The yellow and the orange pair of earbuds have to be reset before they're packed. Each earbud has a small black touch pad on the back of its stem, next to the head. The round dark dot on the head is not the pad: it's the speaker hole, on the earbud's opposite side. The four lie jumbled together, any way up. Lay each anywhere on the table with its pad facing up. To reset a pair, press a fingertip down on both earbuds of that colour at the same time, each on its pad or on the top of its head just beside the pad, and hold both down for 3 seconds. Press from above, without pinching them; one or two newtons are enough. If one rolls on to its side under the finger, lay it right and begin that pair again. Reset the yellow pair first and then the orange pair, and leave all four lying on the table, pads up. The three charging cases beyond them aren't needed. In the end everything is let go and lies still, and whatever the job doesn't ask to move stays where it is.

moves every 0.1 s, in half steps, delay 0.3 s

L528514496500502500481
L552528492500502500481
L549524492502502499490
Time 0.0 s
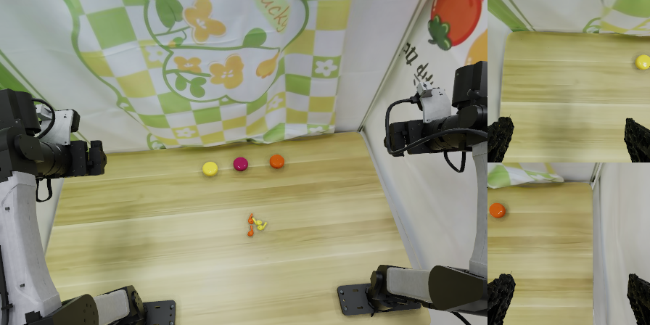C558 R593639349496586551600500507094 L416641336496586551599498511094

L551514490506496501500
L552512492510494503500
L568526490508494501500
L543516494508492501500
L538512496510488500500
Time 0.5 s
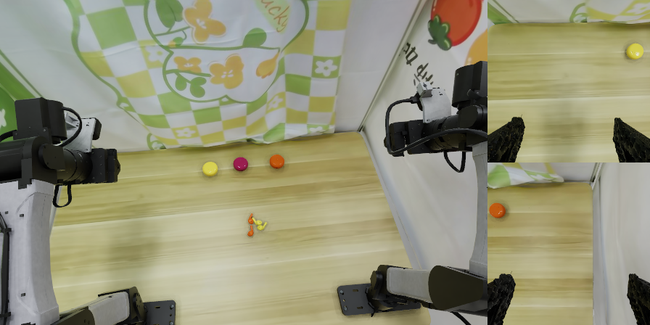C558 R593639349496586551600500507094 L427648334500588548600498504076

L543516499511488501500
L563526493508492501500
L543514497508490501500
L538512500510488500500
L543516499512486499500
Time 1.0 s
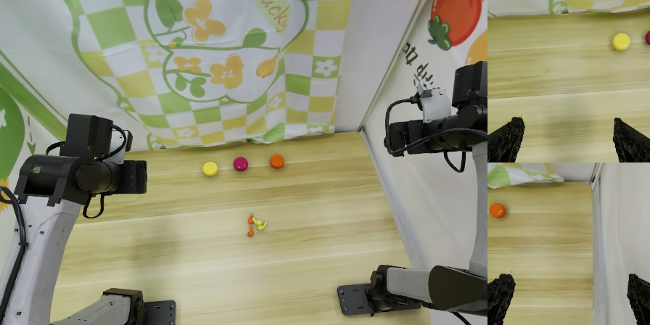C558 R593639349496586551600500507094 L441655331501588547600499500076

L561528493510490500500
L540516496509490498500
L537514502512488499500
L544518504512486499500
L563530496507492499500
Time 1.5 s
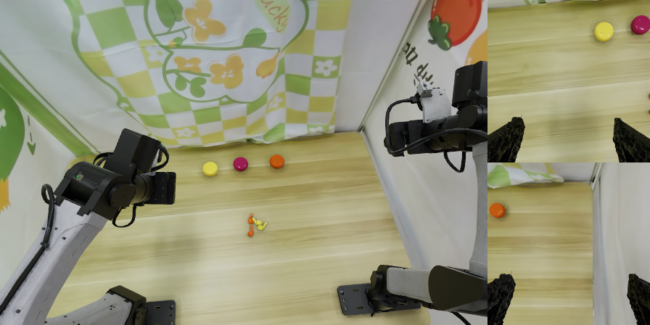C558 R593639349496586551600500507094 L454661329502588547600499497076

L544522501507490499500
L541526506507488499500
L547530504507488499500
L564538501506492501500
L545528503506492501500
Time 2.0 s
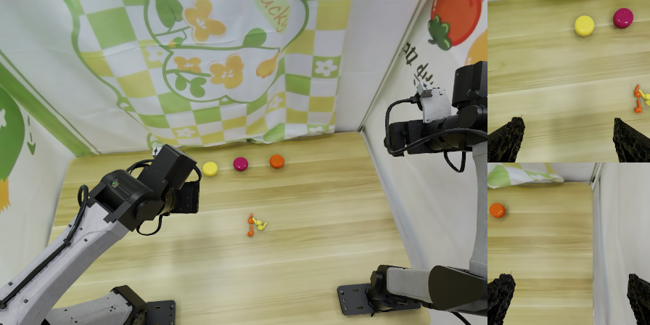C558 R593639349496586551600500507094 L464666328502587549600499498076

L542528505507490499500
L548530503507490499500
L564540498506492501500
L546532500506492501500
L542532502507490499500
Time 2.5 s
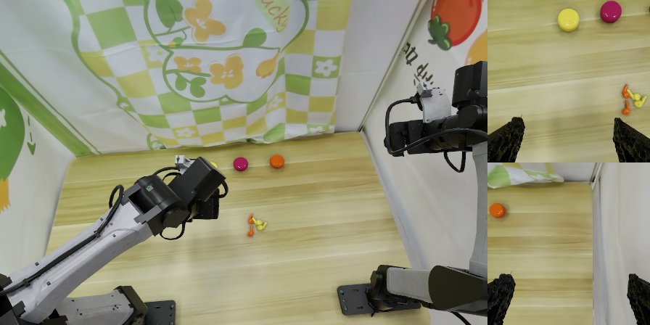C558 R593639349496586551600500507094 L476673326503587549600498497076

L545532503508492501500
L563544499508494501500
L544534501507494502500
L541532503507494499500
L547534504507494499500
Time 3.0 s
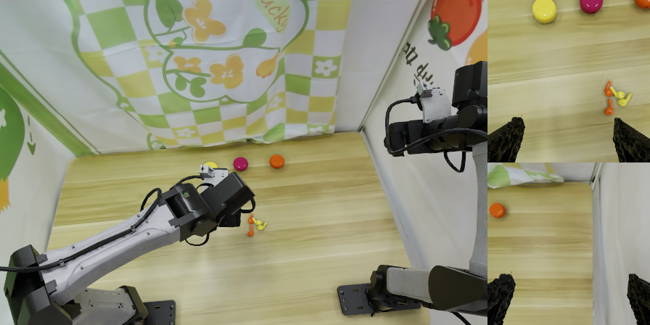C558 R593639349496586551600500507094 L489681324503587549600499495076

L560548499507496502500
L544536501507496502500
L544532504509494498500
L546530507510494497500
L552542505509496498500
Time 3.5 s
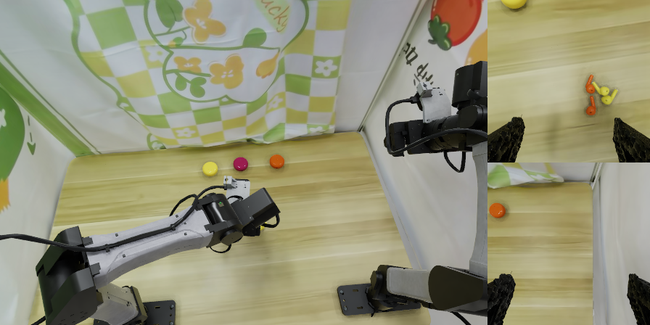C558 R593639349496586551600500507094 L499691322503588548600501493076

L545538505507498499500
L530528509508496497500
L519522511509496495500
L512524509509496498500
L504530505507496502500
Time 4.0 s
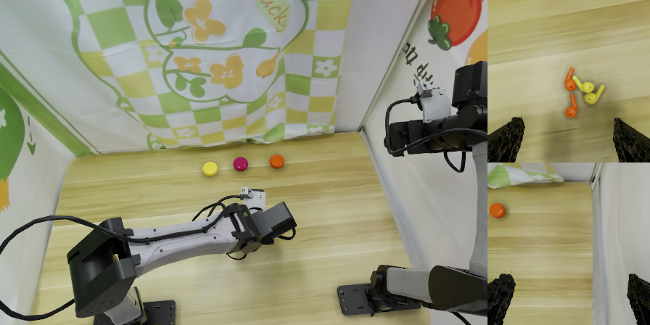C558 R593639349496586551600500507094 L507699322504587548600500493076

L498532504507496505500
L495528504507496505500
L495526504507496505500
L495524504505498503500
L495526504505498503500
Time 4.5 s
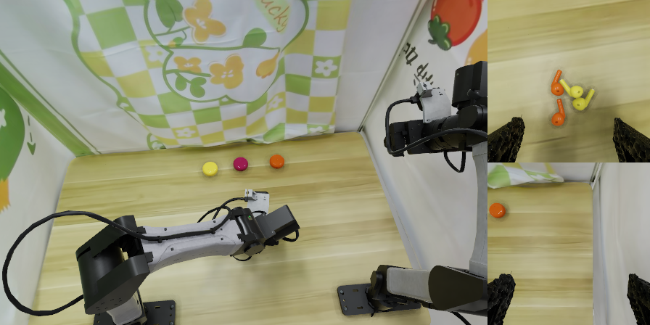C558 R593639349496586551600500507094 L510703322506587550600497493076

L492522503505498506500
L494516502505498506500
L491510502505498506500
L491506502505498506500
L488508501505498506500
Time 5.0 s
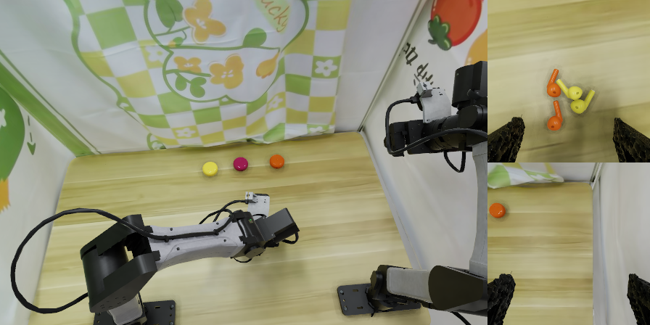C558 R593639349496586551600500507094 L511706322507586550600496492076

L488508501503498508500
L490508500503498508500
L491504502502498506500
L493502501
L494500499
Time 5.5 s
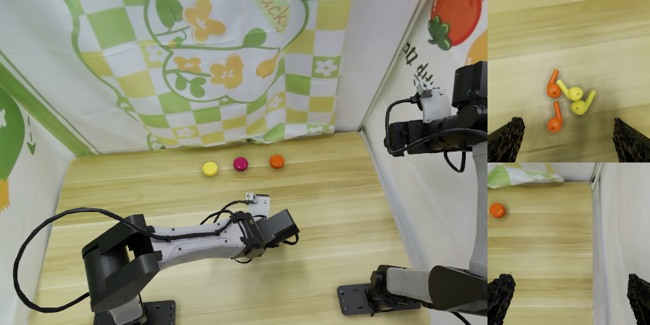C558 R593639349496586551600500507094 L510707323506586551600498492076

L496500498
L496500498
hold
L510496503488500501465
L521492507480500500465
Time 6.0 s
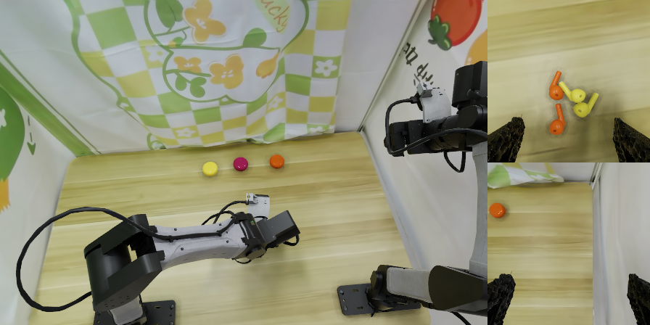C558 R593639349496586551600500507094 L510707323505585553600499493076

L527486509477500500481
L525494506476500499500
L512506499477502500500
L506518495477504500500
L506518495477504500500
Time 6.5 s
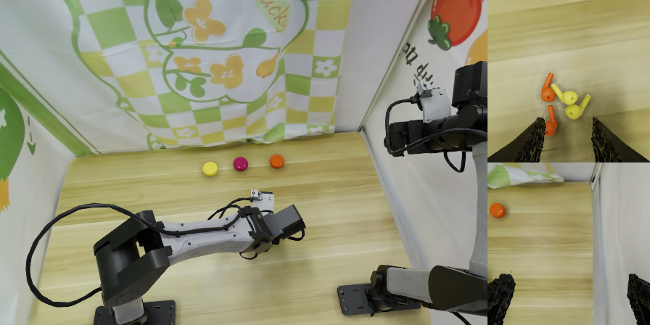C558 R593639349496586551600500507094 L513706324503588547600499494041

L512512499480504498500
L516510500482504496500
L513506500483506495500
L510502500488506497500
L510496500489506496500
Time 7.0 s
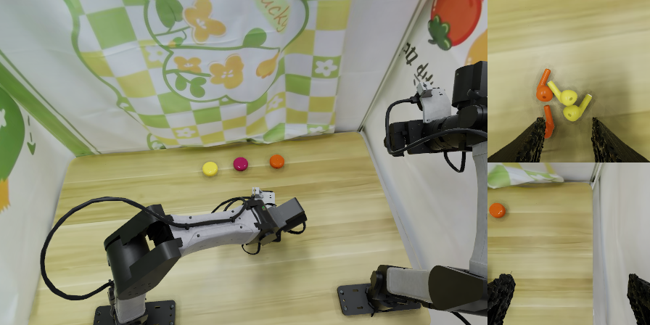C558 R593639349496586551600500507094 L513710324501592539600501495041

L512494499492506496500
L513492500493506495500
L511492501495504497500
L510494503495504497500
L506496501
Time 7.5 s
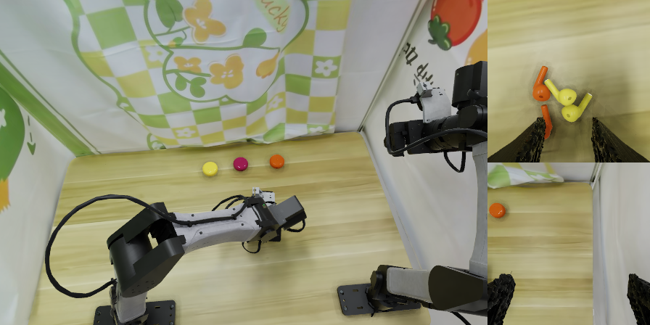C558 R593639349496586551600500507094 L513711323502594535600500495041

hold
hold
hold
hold
hold
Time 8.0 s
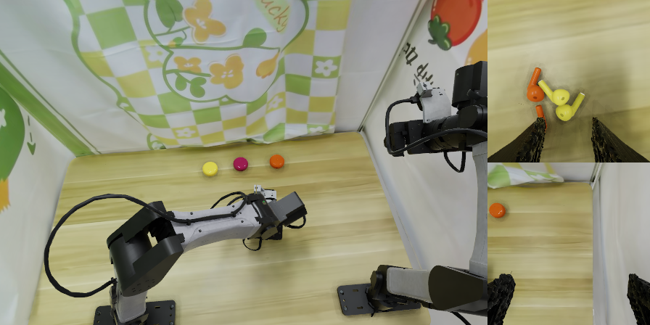C558 R593639349496586551600500507094 L515710324504594533600499493041

L505506506503496495495
L510512513507492489495
L508516514507492492495
L503522510505494493500
L498522507503494498500
L495516504503494498500
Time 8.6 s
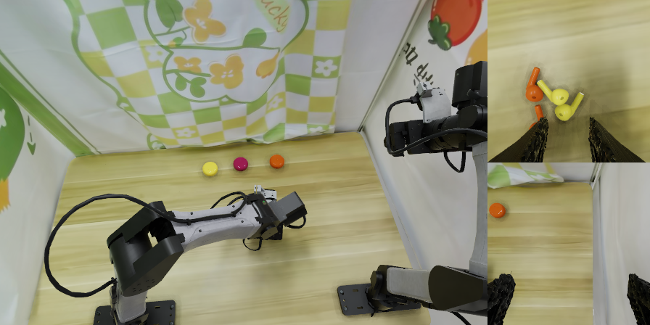C558 R593639349496586551600500507094 L516711324505594534600497493036

L497512502503494498500
L497510502503494498500
L495516504502494499500
L494522502503494500500
L493526501501494502500
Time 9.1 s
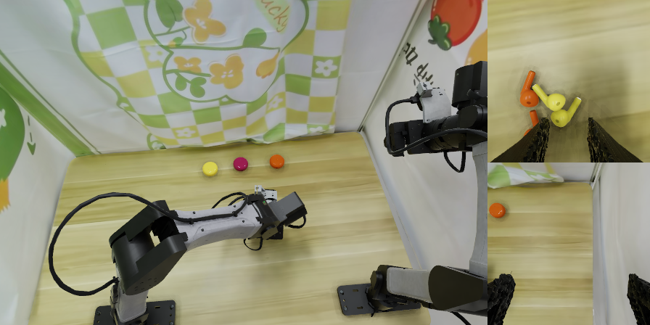C558 R593639349496586551600500507094 L516712324505594534600497493035

L490526500500494503500
L490524500
L490524500500496503500
L491520502
L493518501
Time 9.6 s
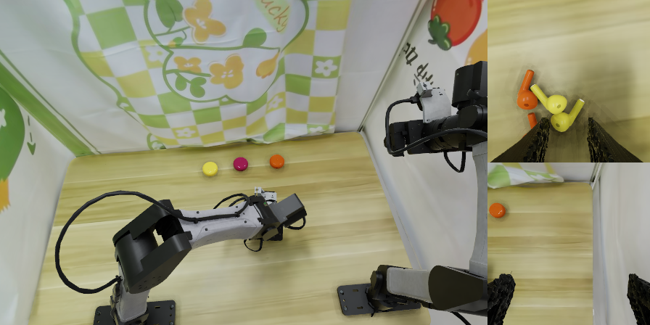C558 R593639349496586551600500507094 L515715324503594533600499494035

L493516501501496502500
L493516501501496502495
L493516501501496502495
L493516501501496502494
L490516500501496504494
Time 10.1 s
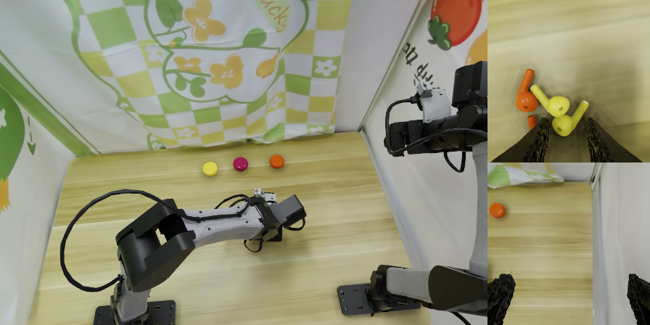C558 R593639349496586551600500507094 L515716324503595532600499494033

L489514499501496504494
L490514497500496503494
L490514497500496503494
L490514497500498503494
L492514496498498504494
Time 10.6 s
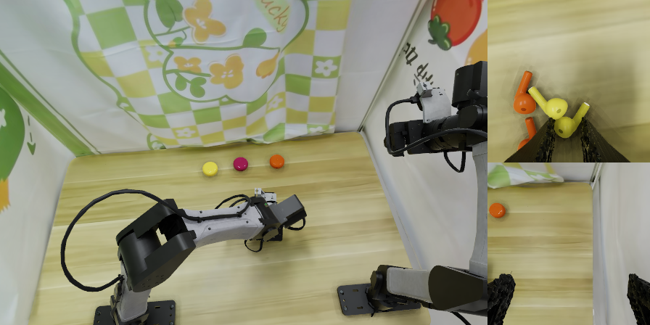C558 R593639349496586551600500507094 L515716325503594533600499495023

L491514495498500504495
L491514495498500504495
L491514495498500504507
L491514495
L491514495
L491514495
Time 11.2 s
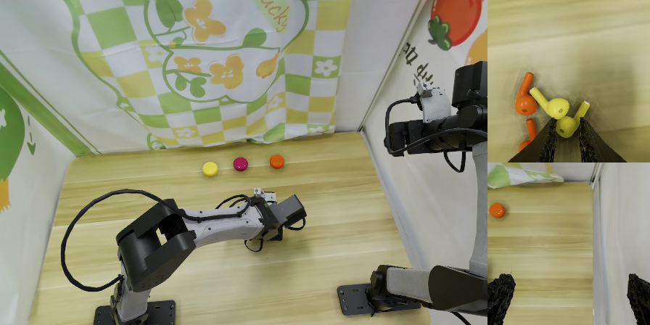C558 R593639349496586551600500507094 L515716325503594534600499495021

L491514495
L491514495
L491514495
L491514495
L491514495
L491514495
L491514495
L491514495
L491514495
R475516494497492500495 L492486493
R450532488497482500495 L494458492498500501500
R452530487497484500494 L498456494
R448522485503482498494 L488440497498492501500
R445516488507482499494 L480426500500482500500
R432528485504478499494 L474412505500474497500
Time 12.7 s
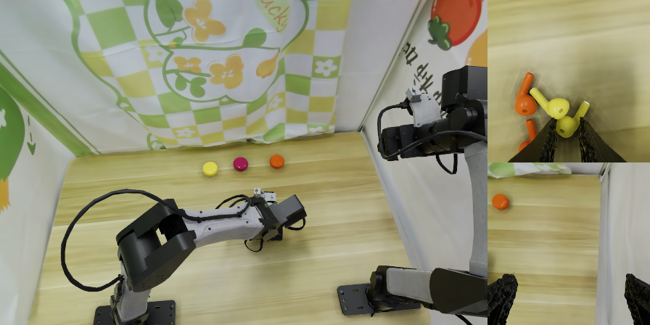C558 R587645348492589546599501516088 L515716325502594534600499496021

R455516492506488501494 L483416511505478493507
R455518495506490501494 L468418518507476492500
R449522494506488501494 L453424521508472491500
R500500500500500500494 L500500500500500500507
R500500500500500500494 L500500500500500500500
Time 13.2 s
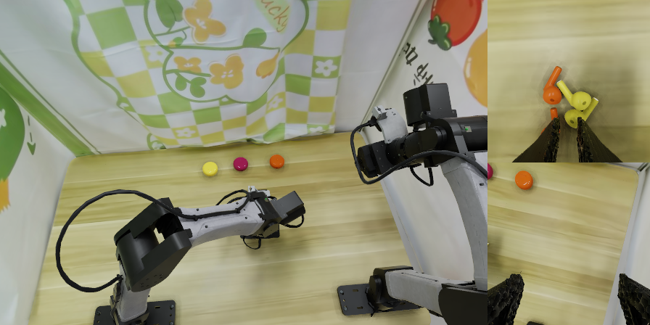C558 R576652345486589543596501530077 L510713325495595530600503507017

R511492504503504500494 L506504495
R494494499502498499494 L506488498
R494494499503498500494 L510480500502504496500
R496494498503498500494 L510480500502504496500
R497494500502498499494 L510480500503504495500
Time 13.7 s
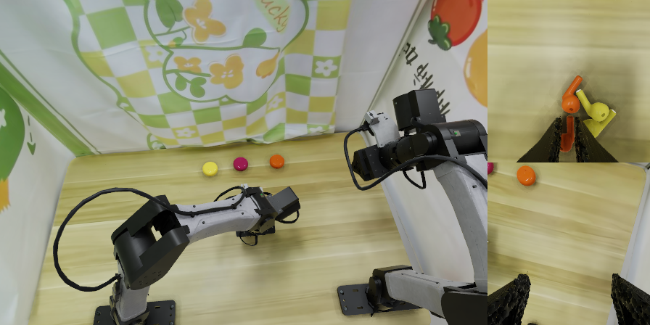C558 R574654344486590542595501532066 L507714326492595529599504513014

R497494500502498499494 L510480500503504495500
R497494500503498500494 L510480500502504496500
R500494500501500502494 L510480500502504496500
R500494500501500502494 L510480500
R500494500502500499494 L508482501
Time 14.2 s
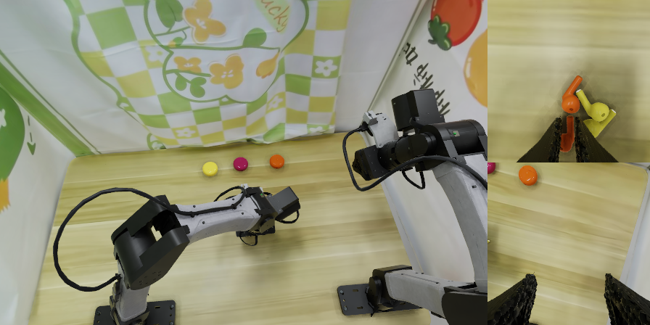C558 R573654344485590541595501532056 L507714326492595529599504513014

R500494500502500499494 L507482502
R500494500503500500494 L507484502
R500494500501500502494 L504488502
R500494500501500502495 L504494502
R500494500
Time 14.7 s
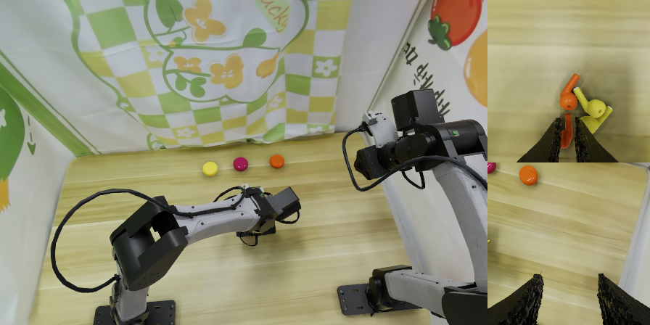C558 R573654344485590541595501533045 L508712326494595530599503511014

hold
hold
L498502497
L498502497
L498500497500500500523
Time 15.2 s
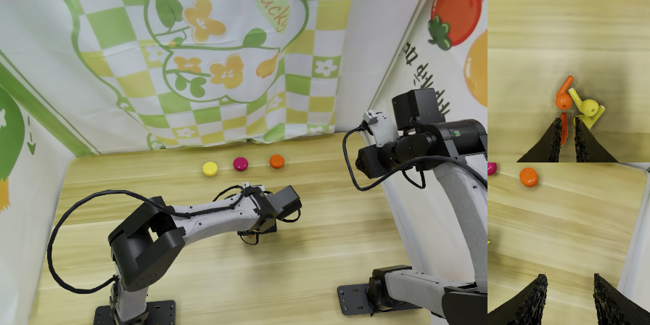C558 R573654344485589542595501533040 L509711326495595531599502511014

L499500498500500500523
L499494498500500500513
L499488498
L499482498500498500509
L500476500500500500509
L500482500500498500505
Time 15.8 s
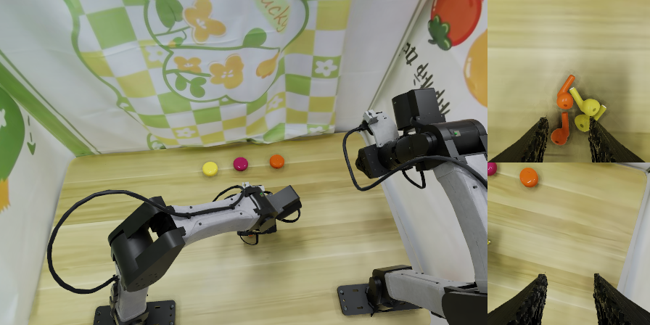C558 R573654344485589542595501533040 L508711326494595530599502511037

L499490498
L496496498
hold
hold
hold
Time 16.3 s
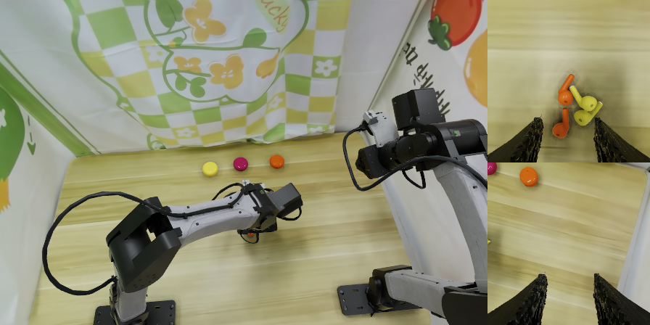C558 R573654344485590542595501533040 L508708326494595530599503511045

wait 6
L501504494503516498495
L500506490505532496495
L497516477503546495494
L501528469503554495494
L506530472503558495495
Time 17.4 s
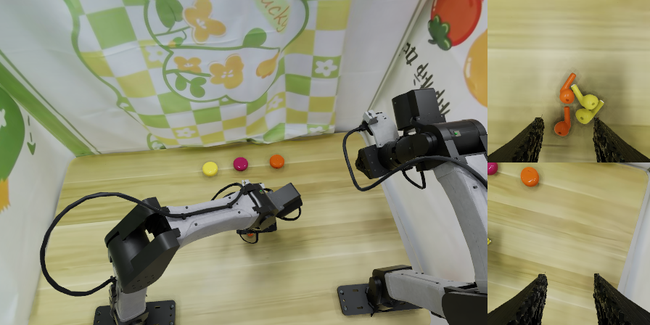C558 R573654344485590542594501533040 L507707325496595531600502508041

L514526479505562493500
L518524494507546492500
L520524502505530493500
L519530505503518495500
L512534503502512496500
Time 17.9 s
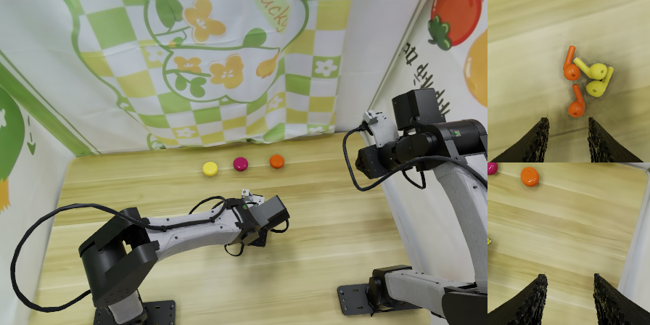C558 R573654344485590542594501533040 L505710319506595531598501478035

L506542501502510499500
L503544500500508500500
L504540502500508500500
L504538502498506501500
L500536500500506503500
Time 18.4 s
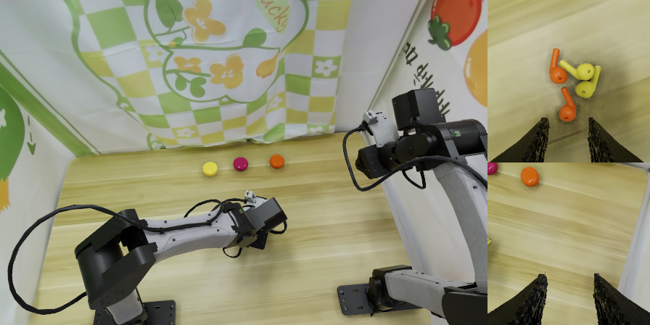C558 R573654344485589542594501533040 L506711319511594532596498473035

L499536498498506504500
L497538500498506504500
L496542498497506505500
L495544497497504505500
L497530500498502504495
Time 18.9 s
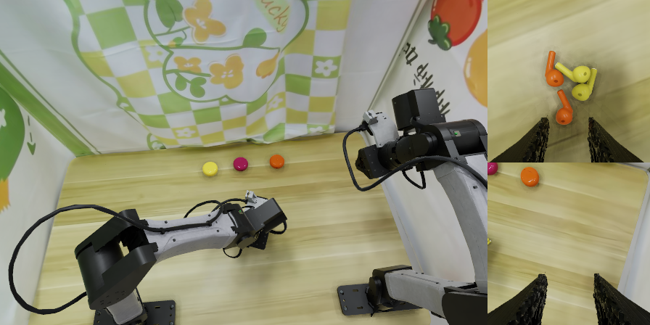C558 R573654344485589542594501533040 L507712320512594533596497472035

L501516502500502500495
L502510503500500500494
L500510503501500502494
L498512501500500503494
L498512501500500503494
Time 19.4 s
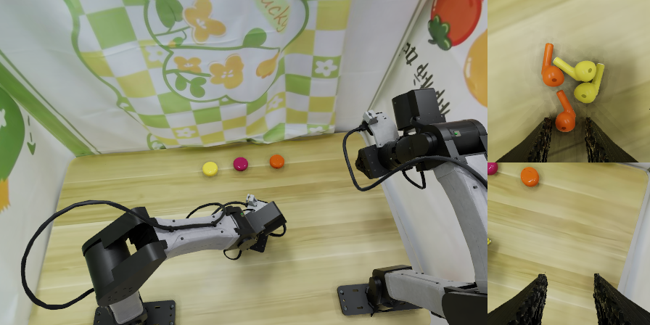C558 R573654344485589542594501533040 L507716319511594532596498471029

L498510501501500502494
L498508501500500500494
L497508500500500500494
L499508498498500501494
L498508497498502501494
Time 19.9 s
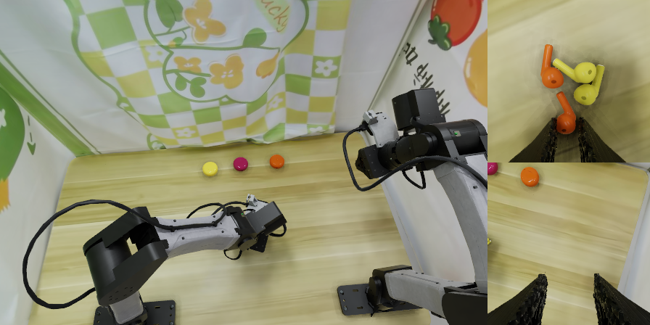C558 R573654344485589542594501533040 L507716319511594532596499471019

L498508497498500501494
L498508497498500501495
L498508497498500501507
L498508497
L498508497
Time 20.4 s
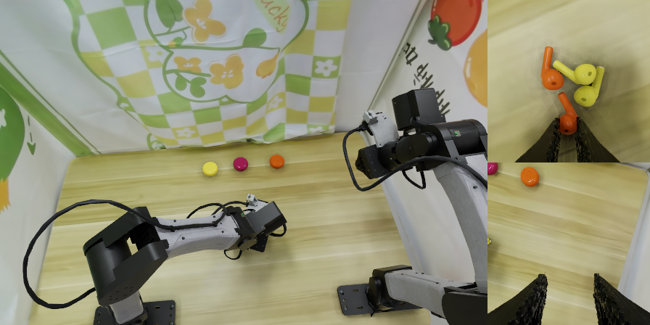C558 R573654344485589542594501533040 L507716320511594532596499471016

L498508497
L498506497
L498506497
L498506497
L498508497
L498508497
L498506497
L498506497
L498506497
L498506497
L498506497
R475516497499488498517 L497484500
R448530492499478498517 L497462500499500498500
R448532492499478498510 L497458500
R442544495498476497500 L487442506499498498500
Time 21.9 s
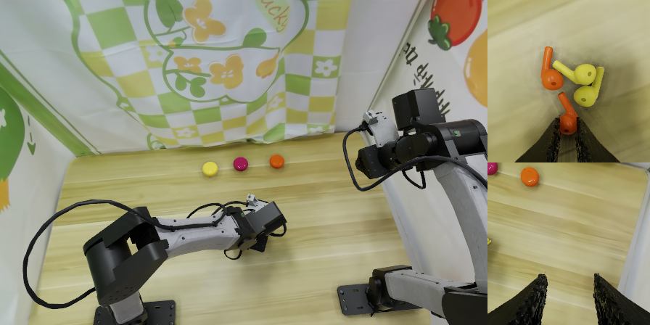C558 R573654344484589542594501533048 L507716320511594533596499471016

R439548497499476498500 L476424509499494498500
R425556495499470498500 L466408514500492497500
R448546502500480497500 L475410517503494495500
R448544505500482497500 L463420524505494493500
R439548507500480497500 L444436526503494495500
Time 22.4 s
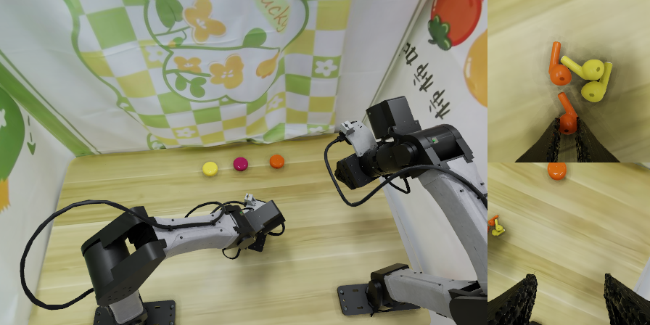C558 R559660340477590536586501552057 L504714320508595530596500472016

R424562501498474497500 L424442532503492498500
R442558505496480495500 L434452519503494498500
R444560506498482494500 L434460516
R438560505499480496500 L431464516502498499500
R426568500499476496500 L422466523
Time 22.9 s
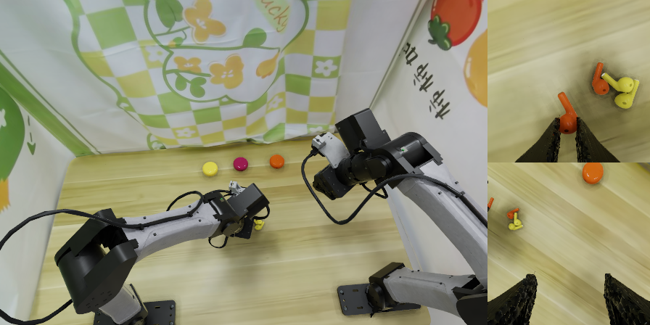C558 R547666338471591531575501566057 L494708326508594533598498479016

R444560503499484496500 L440462521503498498500
R444560503499484496500 L442464520505500496500
R438562503499480496500 L438468518505500496500
R428574498499476496500 L425470524505498496500
R443566499498480494500 L445466523506498495500
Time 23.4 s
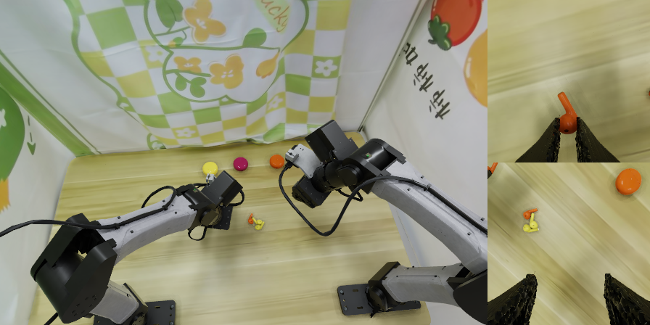C558 R535672337468591527566501575057 L481707330506595532599500483016

R445566498499480496500 L454466526508500494500
R440568499500476497500 L454470526508502494500
R428578493499472496500 L444472529508500494500
R445572492498476494500 L457470526511500494500
R448576492498474497500 L466470524511502494500
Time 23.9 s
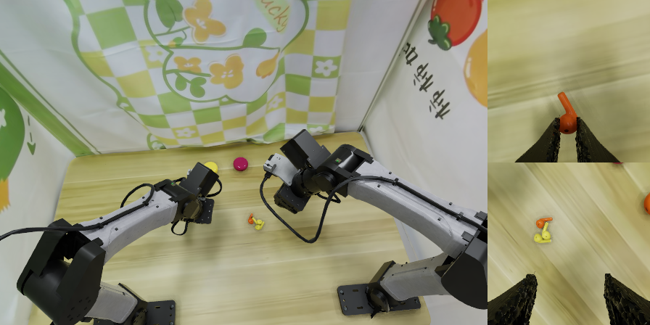C558 R523680336465591522554500584057 L468709334504596529599500487016

R450578491499472498500 L467472526511502494500
R442592487498466497500 L459474529511500494500
R456580486496474495500 L469474525512500496500
R471586489496472495500 L478482520512500496500
R484594492498468497500 L482490519511500494500
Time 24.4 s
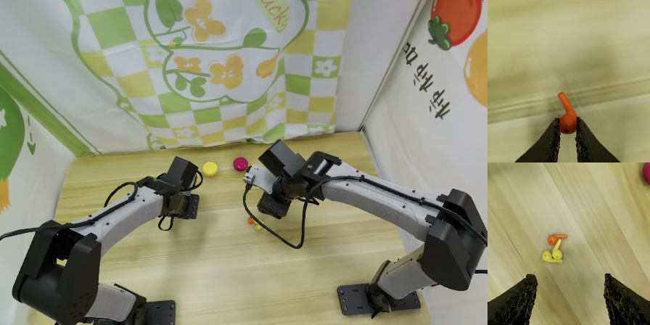C558 R512691335464592516539500592057 L457710338503596529600500491016

R488602491498466497500 L482494519511500494500
R494586489496476495500 L488500520509498495500
R497554492498484497500 L498506517508498497500
R498532494500492500500 L504506515508500497500
R501528494 L503500513508500497500
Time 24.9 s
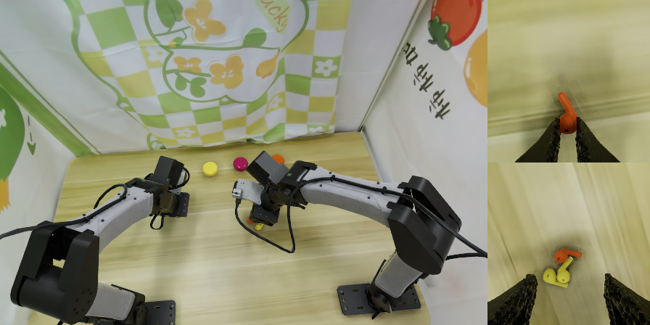C558 R508704334464593508522500598057 L452712340503595531600499493016

R504530492 L504492515509500495500
R508532491495498497500 L504490515509500495500
R508530491493498495500 L503492513508500497500
R507522492495500497500 L502494509506500498500
R502512496 L501498507
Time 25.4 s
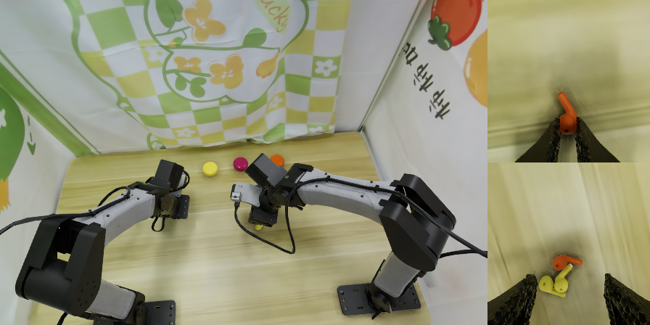C558 R507705334462592509519499598057 L452716340503595531600499493016

R500504497 L500500503
L500500500502500499515
L499500498500500500515
L498500497500500500510
L494500492
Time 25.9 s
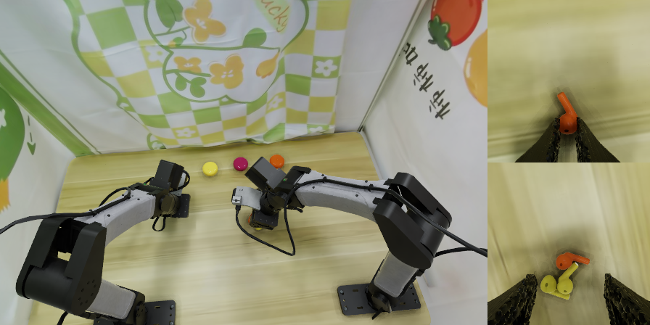C558 R507708333463593507519500598057 L453716342505594534600498492020

L494500492
L494500492
L494500492
L494500492
L494482492
L494466492
L494462492
L495460497504512499528
L497460500512528499528
L498458504520538497515
L504460505525546493500
